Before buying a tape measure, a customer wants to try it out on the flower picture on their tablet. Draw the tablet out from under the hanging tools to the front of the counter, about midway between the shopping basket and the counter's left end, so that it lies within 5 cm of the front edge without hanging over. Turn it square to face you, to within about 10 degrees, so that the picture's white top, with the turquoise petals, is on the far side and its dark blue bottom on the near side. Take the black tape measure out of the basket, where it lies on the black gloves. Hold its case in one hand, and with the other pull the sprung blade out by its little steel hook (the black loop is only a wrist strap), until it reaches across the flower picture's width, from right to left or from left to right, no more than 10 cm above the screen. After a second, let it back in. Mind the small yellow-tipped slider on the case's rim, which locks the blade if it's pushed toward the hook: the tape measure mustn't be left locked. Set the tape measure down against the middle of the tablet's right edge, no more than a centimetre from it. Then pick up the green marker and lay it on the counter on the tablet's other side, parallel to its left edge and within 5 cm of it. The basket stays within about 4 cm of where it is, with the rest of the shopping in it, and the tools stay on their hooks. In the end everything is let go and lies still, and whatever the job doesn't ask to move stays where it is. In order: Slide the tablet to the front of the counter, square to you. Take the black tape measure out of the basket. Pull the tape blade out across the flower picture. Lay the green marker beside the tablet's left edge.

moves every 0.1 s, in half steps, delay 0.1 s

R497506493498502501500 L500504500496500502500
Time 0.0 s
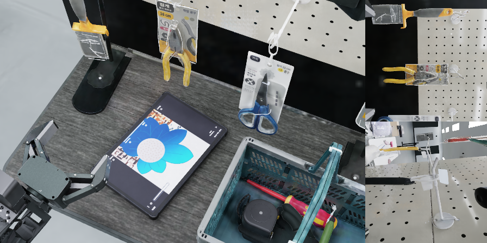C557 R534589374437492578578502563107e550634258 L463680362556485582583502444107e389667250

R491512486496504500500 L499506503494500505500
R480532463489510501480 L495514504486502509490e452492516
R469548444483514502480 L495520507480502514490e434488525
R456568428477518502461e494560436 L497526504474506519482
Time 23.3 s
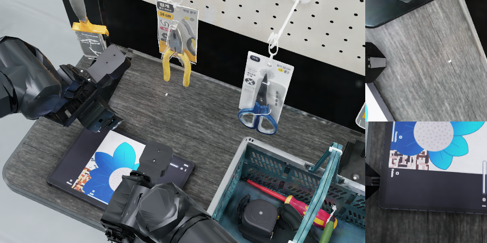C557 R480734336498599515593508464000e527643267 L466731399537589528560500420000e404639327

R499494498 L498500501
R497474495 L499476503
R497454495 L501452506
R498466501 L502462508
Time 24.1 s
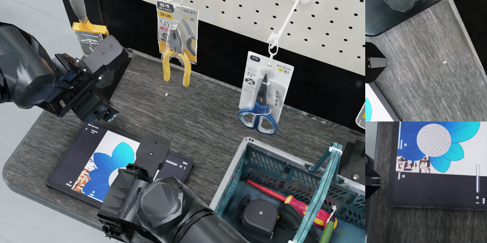C557 R480727335499599515593507465000e531641267 L465725400537589527558501418000e400636329

R503486501503496501500
R507474501504492500500
R517440503507482497514
R522414505511474495510
R536392514514464493517
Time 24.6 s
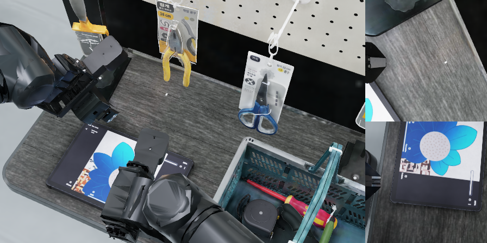C557 R482720335498598518596507474005e536638266 L465726400537589527558501418000e400636329

R547386515514458489510
R564394522515454484519
R572408525511448481515
R590428530507444477522
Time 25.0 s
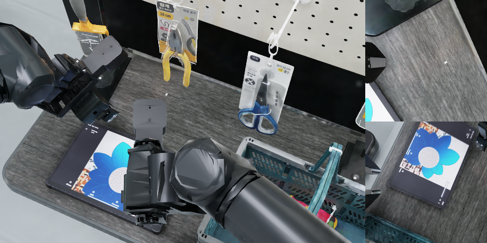C557 R489701337498597526600501502021e546627267 L465726400537589527558501418000e400636329

R597442531505442473515
R603458526498442472521
R599468517491444476515
R595482508483444479520
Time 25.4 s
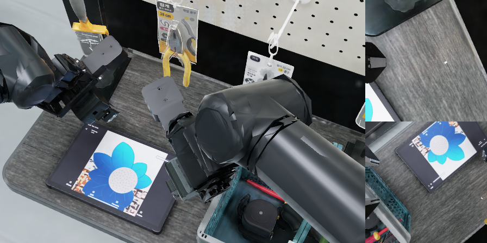C557 R510690342502597526586485548048e551608271 L465726400537589527558501418000e400636329

R592496498480444481514
R590516492475446481518
R587530492472448483512
R569552496473460486508
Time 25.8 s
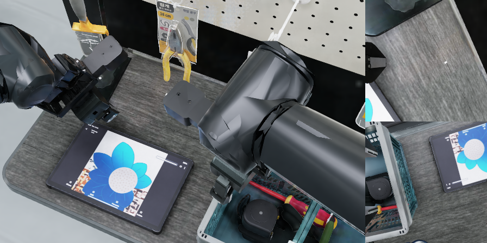C557 R525691342503599513560488579069e550596273 L465726400537589527558501418000e400636329

R551566500478472491500
R527572500482482495500e471550518
R517572498483488497500e469564515
R503558496487492502500
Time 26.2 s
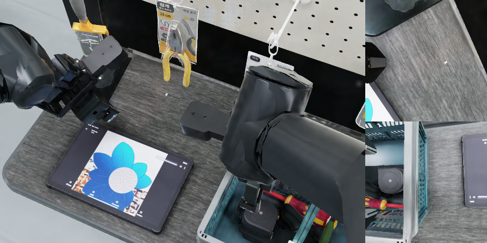C557 R534702343508600499543497590073e545599277 L465726400537589527558501418000e400636329

R499538498494496501500
R503518496
R500508496
R499504498
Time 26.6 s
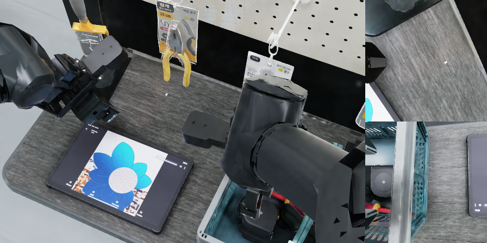C557 R535708343507600496541501591073e542604278 L465726400537589527558501418000e400636329

R499504498
R499504498
R498504496
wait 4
R502520499497500499500
R504538500496502502500
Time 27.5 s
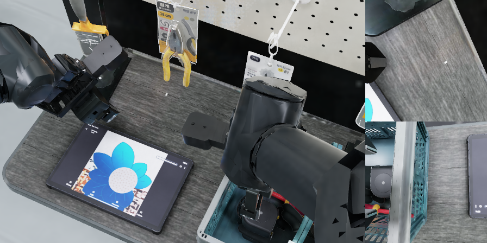C557 R535709343507600495541502591073e541606278 L465726400537589527558501418000e400636329

R503556496495504503500
R506564495496504502500
R502558495e475560494
R504550494496502502500e479556493
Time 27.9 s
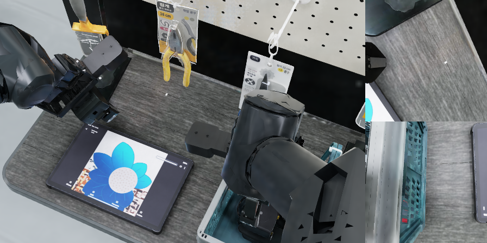C557 R536719343507600493542504591073e536614279 L465726400537589527558501418000e400636329

R496536495
R496524497
R496512502
R498506501
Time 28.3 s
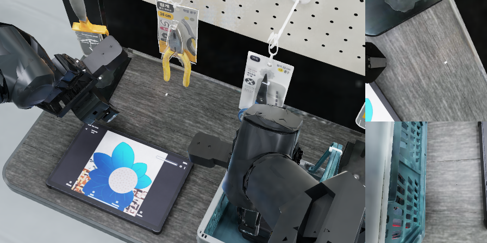C557 R536726342506599491543506590073e533621278 L465726400537589527558501418000e400636329

R498502501500500500460
R498500501500500500460
R499498503500500500460
R500498500500502500460
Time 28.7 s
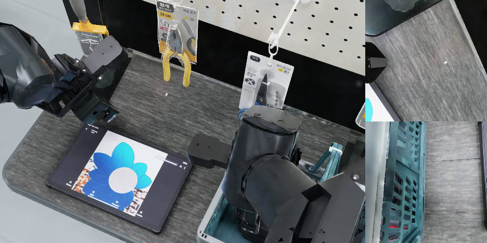C557 R536726342506599491542506590058e533622278 L465726400537589527558501418000e400636329

R500498500500502500460e505506496
R501498502500500500460
R498502501
hold
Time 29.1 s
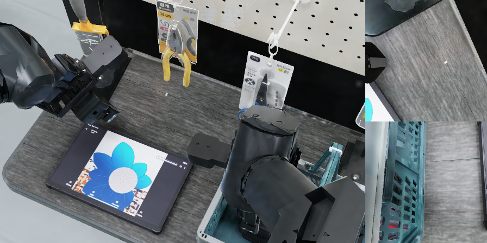C557 R536726342506599491543506590058e533622278 L465726400537589527558501418000e400636329

hold
hold
hold
hold
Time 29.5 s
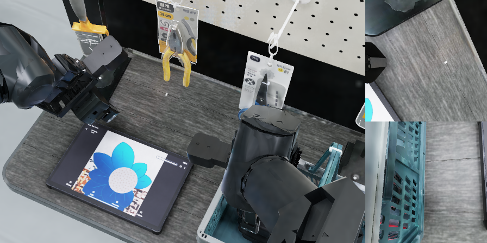C557 R536726342506599491543506590058e533622278 L465726400537589527558501418000e400636329

hold
R500492500
R500482500
R501456502504500500490
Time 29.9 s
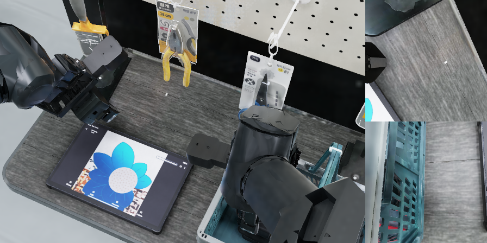C557 R536726341506599490543506590058e534621277 L465726400537589527558501418000e400636329

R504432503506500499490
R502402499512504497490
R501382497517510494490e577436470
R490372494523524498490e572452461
